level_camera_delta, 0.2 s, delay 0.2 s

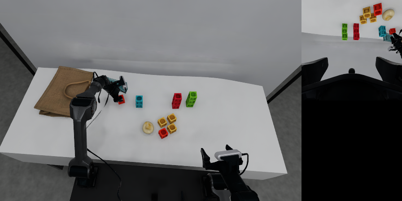R 281 758 207, -12 49 86, -99 -1 -14, 100. L -186 1030 635, 32 93 18, -37 -5 93, 69. Camera 1101, 1 86 50, 100 -2 0

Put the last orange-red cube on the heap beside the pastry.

R500500500 L500523499497501501501
